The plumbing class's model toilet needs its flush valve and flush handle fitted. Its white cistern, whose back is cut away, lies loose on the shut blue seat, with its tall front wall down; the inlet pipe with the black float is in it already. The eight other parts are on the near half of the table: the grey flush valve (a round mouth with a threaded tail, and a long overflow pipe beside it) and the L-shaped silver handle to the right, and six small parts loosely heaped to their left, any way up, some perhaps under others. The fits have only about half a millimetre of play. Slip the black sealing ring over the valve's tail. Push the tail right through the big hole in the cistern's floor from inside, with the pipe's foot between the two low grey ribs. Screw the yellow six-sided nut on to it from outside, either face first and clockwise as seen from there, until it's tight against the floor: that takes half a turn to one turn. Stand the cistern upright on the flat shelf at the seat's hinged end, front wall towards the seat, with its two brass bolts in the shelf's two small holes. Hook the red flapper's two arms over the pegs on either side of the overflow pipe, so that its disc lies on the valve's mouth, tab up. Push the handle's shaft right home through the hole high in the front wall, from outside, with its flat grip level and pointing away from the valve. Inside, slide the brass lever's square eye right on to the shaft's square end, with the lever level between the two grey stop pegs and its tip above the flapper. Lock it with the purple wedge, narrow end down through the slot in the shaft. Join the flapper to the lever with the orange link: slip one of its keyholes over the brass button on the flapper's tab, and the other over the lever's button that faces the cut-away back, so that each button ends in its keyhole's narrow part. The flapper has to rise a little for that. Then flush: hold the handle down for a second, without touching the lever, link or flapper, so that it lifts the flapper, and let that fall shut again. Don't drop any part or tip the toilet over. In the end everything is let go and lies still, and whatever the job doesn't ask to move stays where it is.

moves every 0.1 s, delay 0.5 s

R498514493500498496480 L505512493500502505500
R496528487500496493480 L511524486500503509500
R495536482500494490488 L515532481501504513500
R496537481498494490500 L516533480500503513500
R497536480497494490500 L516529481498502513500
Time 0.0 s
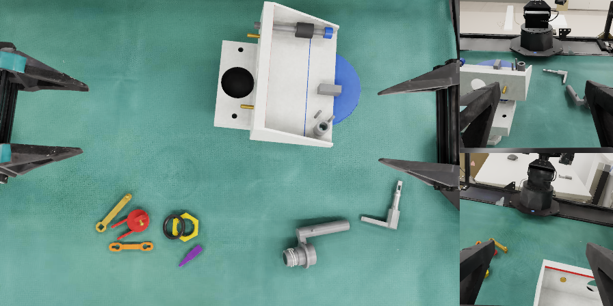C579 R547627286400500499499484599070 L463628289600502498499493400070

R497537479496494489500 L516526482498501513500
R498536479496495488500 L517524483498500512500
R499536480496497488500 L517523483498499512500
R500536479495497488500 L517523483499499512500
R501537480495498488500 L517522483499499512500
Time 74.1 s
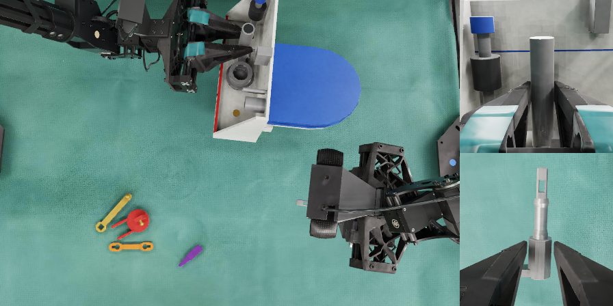C579 R542661266474596505512498599018 L514659327597476492491498400018

R492488498498500505490 L500499506
R494491498499500504490 L500499505
R496494499 L500500503
R498497499
hold
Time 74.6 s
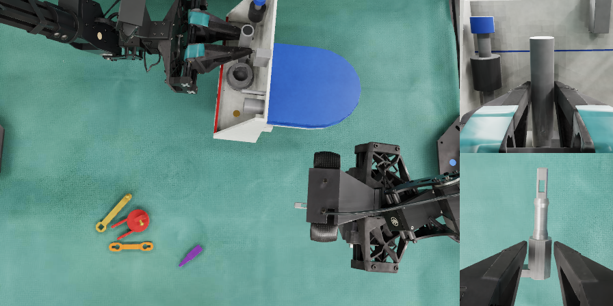C579 R541660265473596504509498600018 L514660327596475492491499400018

hold
hold
hold
hold
L498503499
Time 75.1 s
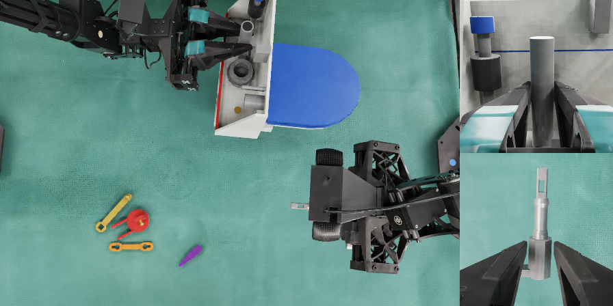C579 R540658265470595503509500600018 L514659328596474493492499400018

L497505499499500501490
L496508498
L496507498
L497505499
L499502499
L499502499
L498503500
L498502500
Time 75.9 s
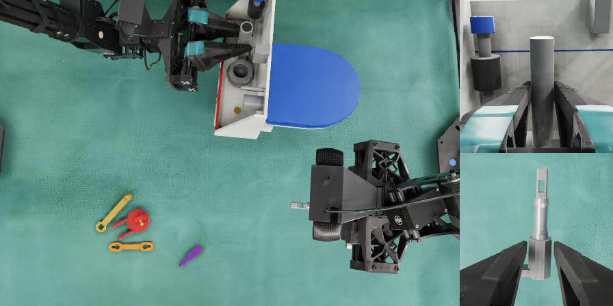C579 R539658265469595503509500600018 L513660328596473493492499400018

L498503499
L499502499
hold
hold
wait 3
L500500500
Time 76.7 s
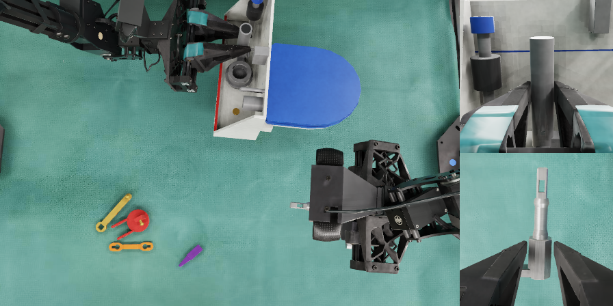C579 R539658265469595503509500600018 L513661328596474493492499400018

L500502501
L500504500
L500505500
L501507500
L501509500
L500510501
L501512500
L502514500
L502516500
L500500500500500500490
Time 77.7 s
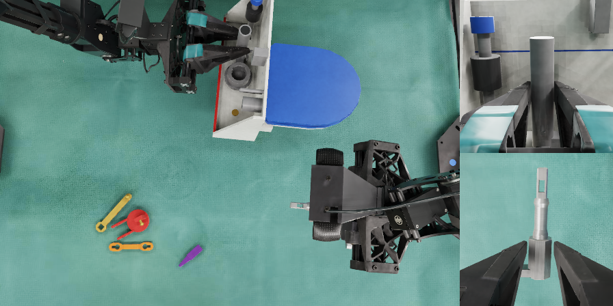C579 R539658265469595503509500600018 L513662328596474493492498400018

L500500500500500500490
hold
hold
hold
L500499500
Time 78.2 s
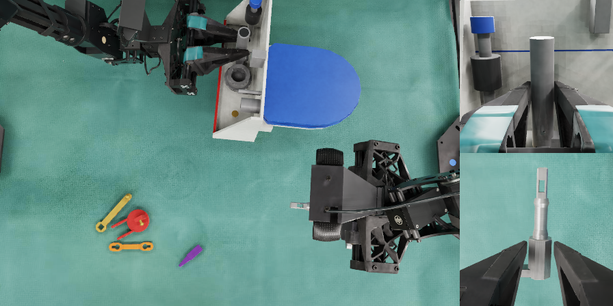C579 R539658265469595503509500600018 L513665328596474493493498400018

hold
L500500499
hold
L501500499
L501500500
L502500500
L501501501
hold
L500500501
L499500501
L499501500
L500501500
L501501500
L501502500
L501502500
L501503500
L501503500
L501503500
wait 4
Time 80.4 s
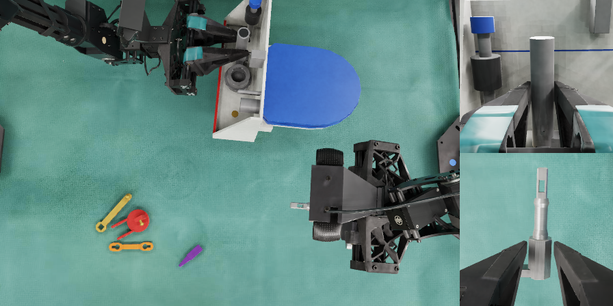C579 R539658265469595503509500600018 L513665328596473493493498400018

hold
L500500501
L500502501
L500503500
L500504500
L500502500
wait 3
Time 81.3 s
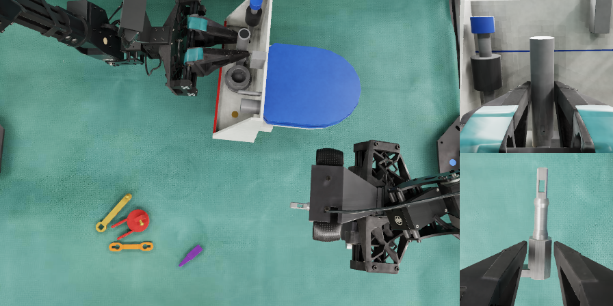C579 R539658265469595503509500600018 L513666329596473493492498400018

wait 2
R501499515500501500490
R502499530500502500490
R503499541500504500490
R503501544502504500490
R504501543502502500490
R504501542502501500490
R504501542502501500490
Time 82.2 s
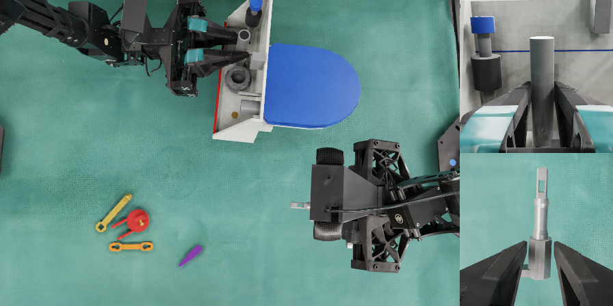C579 R539657267469595503508500600018 L513667328596473493492498400018

R504502539503500500490
R503502534
R503502524
R496502515
R491501510500500499490
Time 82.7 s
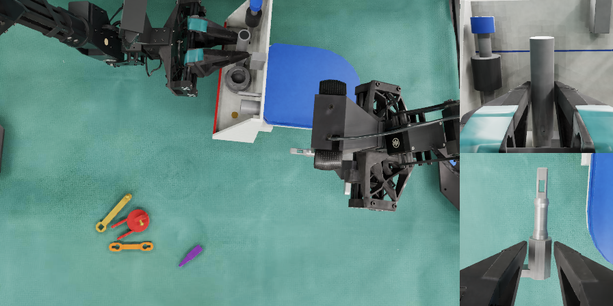C579 R540656285468594506511498599018 L513667329596473493492498400018

R487501507
R488501506
R490502505
R490502503
R490502502
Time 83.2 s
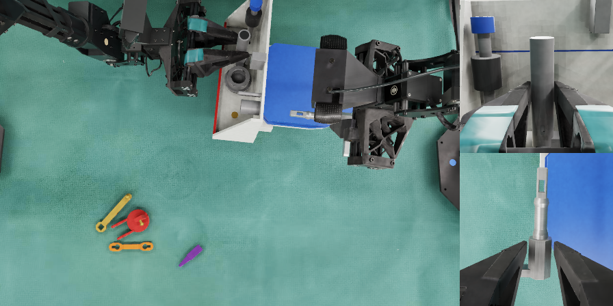C579 R540655297467594508511495599018 L513667329596473493492498400018

R490502502
R491501503
R494501503
R497501502
R499502502
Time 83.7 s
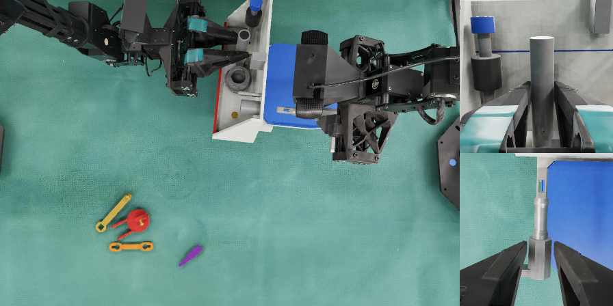C579 R535655298468594508510495599018 L513667329596473493492498400018

R499501502
R499501502
R499501501
hold
hold
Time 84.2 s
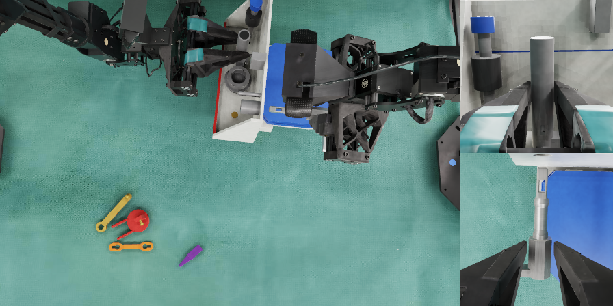C579 R533655298468594508510495599018 L513667329596473493492498400018

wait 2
R497500500
R494501500
R494500499
R495499500
R496498500
R496499500
R494498500
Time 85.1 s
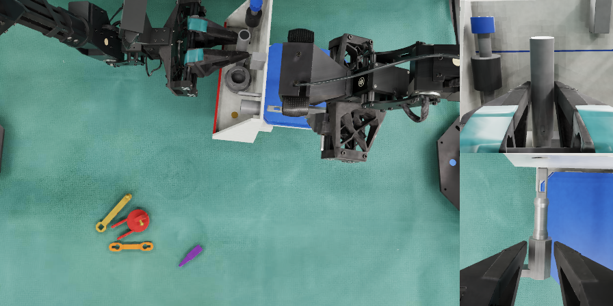C579 R532656299468595508510495599018 L513667329596473493492498400018

R493498500
R494499500
R494499500
R493499500
R494499500
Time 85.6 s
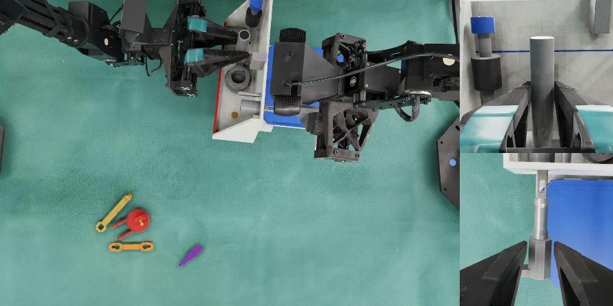C579 R530656299468595508510495599018 L513667329596473493492498400018

R494499500
R493498500
R494498500
R494498500
R493498501
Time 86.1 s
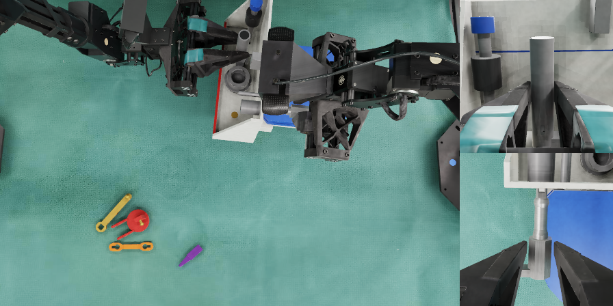C579 R527656299468594508510495599018 L513667329596473493492498400018

R493499501
R494499501
R493498501
R494498501
R494498501
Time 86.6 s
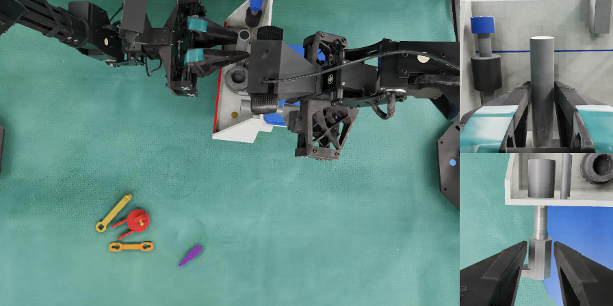C579 R524656299468595507510496599018 L513667329596473493493498400018

R493498501
R494498501
R494498501
R493498501
R494498501
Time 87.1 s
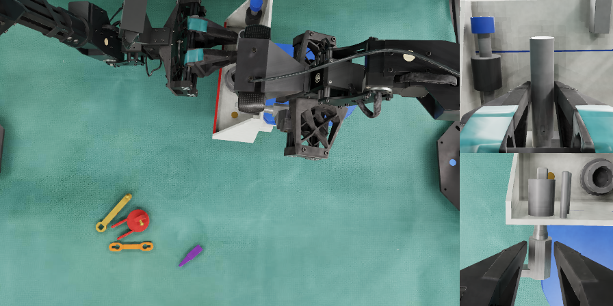C579 R521656299468595507510496599018 L513667329596473493493498400018

R497498501
R499498500
R500500500
hold
hold
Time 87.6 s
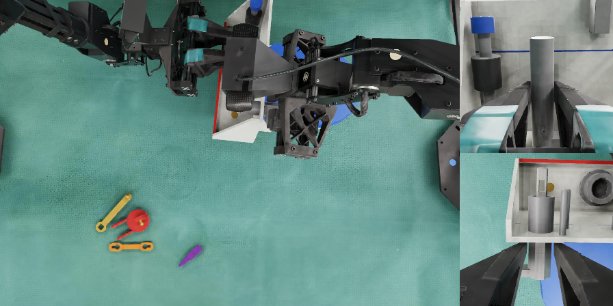C579 R517656300468595507510496599018 L513667329596473493493498400018

hold
L500500500500500500522
L500500500500500500522
L500501500500500500517
hold
L500502499
L500502499
L500502499
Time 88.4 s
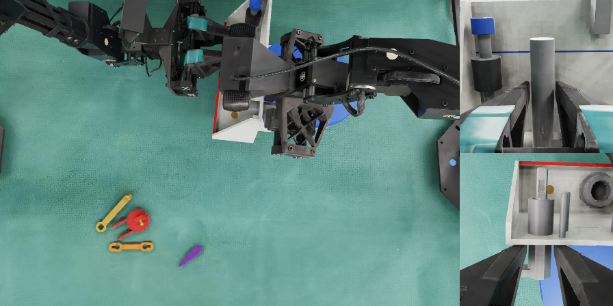C579 R517656300468595507510496599018 L513667329596473493493498400028

L485506501
L471510502
L472509504
L470509504500500502513
L468510499501502503513
L471505488505506507507
L478498479508510510500
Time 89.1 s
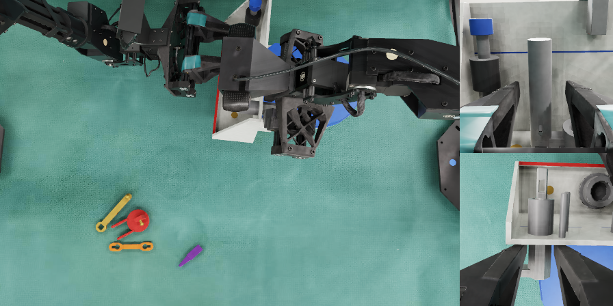C579 R517656300468594508510495599018 L511667328596472492492498400038

L483496468510514512500
L485498463511515513500
L485500460511515514500
L485502459510515513500
L489503470507511509500
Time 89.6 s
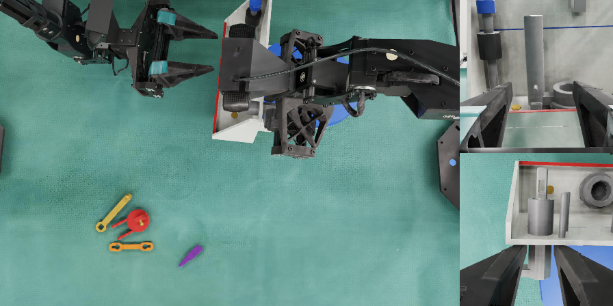C579 R517656300468595508510495599018 L499670326597480485486502401050

L489504468506511509500
L487506464506512510500
L489504468506511509500
L488505466506512508500
L485506463506512509500
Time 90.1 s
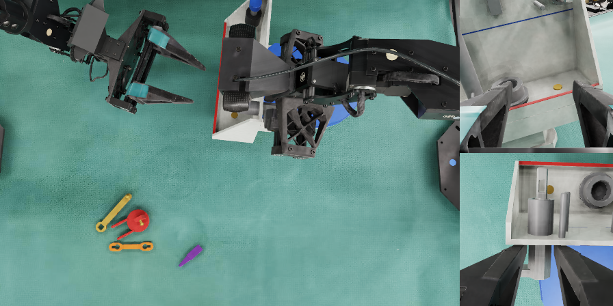C579 R517656300468595508510495599018 L494668312593499465465514407050

L486506466505511508500
L485507464506512509500
L483507463506512509500
L483507465506511508500
L480508464506511509500
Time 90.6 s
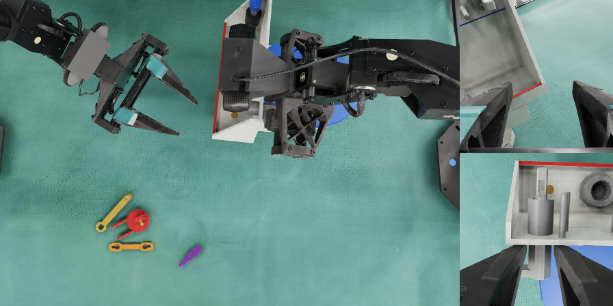C579 R517656300468595508510495599018 L490669299585514450448518417050

L479508464506512509500
L479507466506511509500
L478509467506511508500
L479510470506510508500
L480510474506508507500
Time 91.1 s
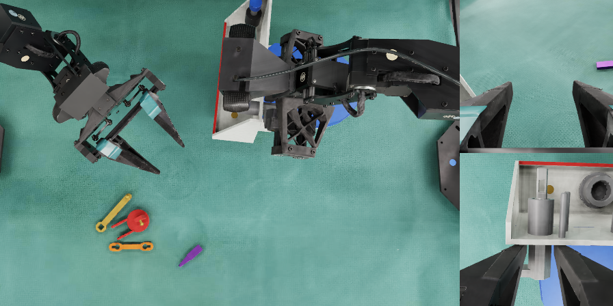C579 R517656300468595508510495599018 L484671284573529438432519429050

L483508480504506506500
L489512488502504504500
L493515494501502503500
L495517497
L496516497500500503500
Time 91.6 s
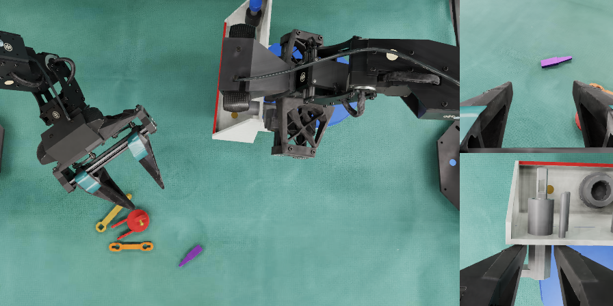C579 R517656300468595508510495599018 L475673270558542430419518444050

L496516497499500503500
L496515498
L496514497
L496514497500500503500
L496511498
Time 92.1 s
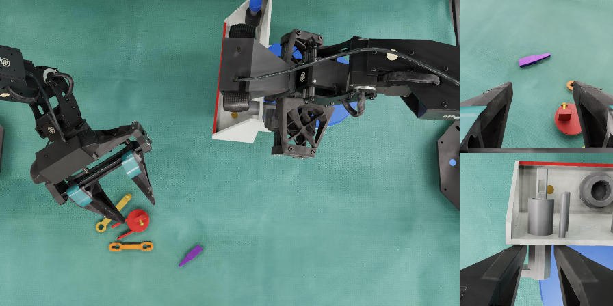C579 R517656300468595508510495599018 L472676266553546429416519449050

L496508498
L496507499
L496507498
L496507498
L496507498
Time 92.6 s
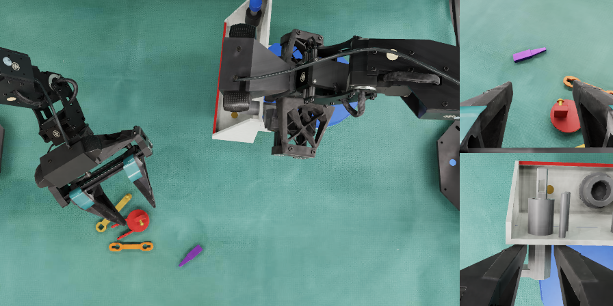C579 R517656300468594508510495599018 L472680265552547429415518450050

L497505499
L498503500
hold
hold
hold
hold
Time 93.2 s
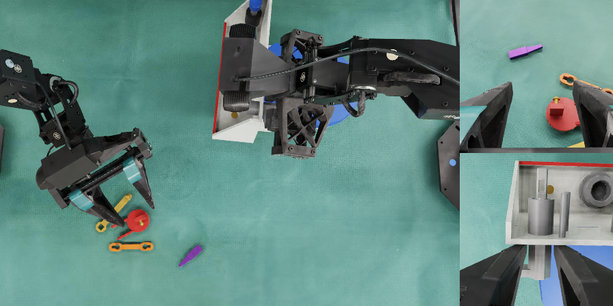C579 R517656300468594508510495599018 L471681265552548429415517450050

L499509498499500499483
L499518497498501499483
L499515497498501500490
L500513498
L500513499
L500513498
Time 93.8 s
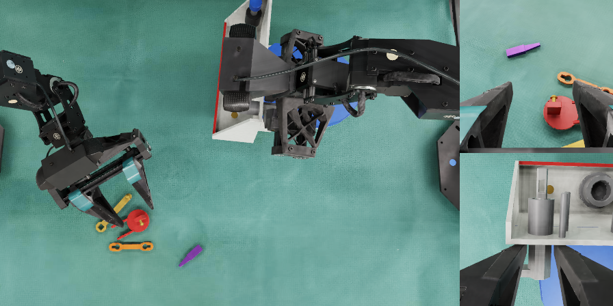C579 R517656300468594508510495599018 L471683265551548429415517450043

L500508498
L499507499499500499500
L499507499
L500507499
L500507499
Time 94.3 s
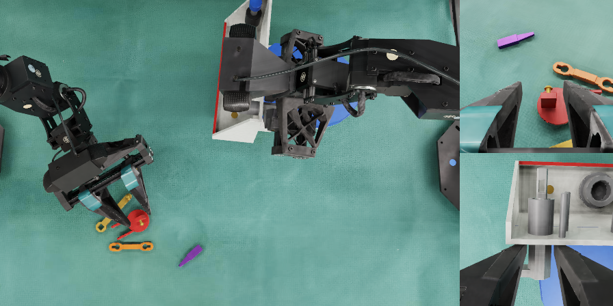C579 R517656300468594508510495599018 L471689264551547428415516451034

L500507499
L500504500
L500501500
hold
hold
